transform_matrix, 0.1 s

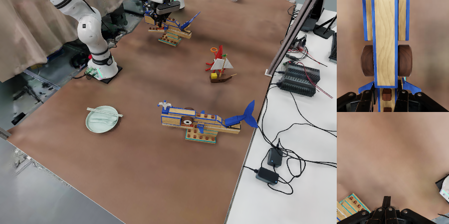R 309 -309 329, -16 7 -99, -55 -83 3, 1. L 162 12 170, 0 0 -100, 1 100 0, 33. Camera 838 -1160 901, -28 50 -82, 88 48 -1
right matrix: 0.820 -0.550 -0.157 0.309 -0.546 -0.835 0.071 -0.309 -0.170 0.027 -0.985 0.329; gripper: 0.001
left matrix: -1.000 0.014 -0.002 0.162 0.014 1.000 -0.004 0.012 0.002 -0.005 -1.000 0.170; gripper: 0.033

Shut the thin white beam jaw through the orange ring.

right matrix: 0.872 -0.489 -0.032 0.320 -0.487 -0.872 0.046 -0.280 -0.050 -0.025 -0.998 0.300; gripper: 0.000
left matrix: -1.000 -0.003 -0.006 0.164 -0.003 1.000 0.001 0.013 0.006 0.001 -1.000 0.184; gripper: 0.000
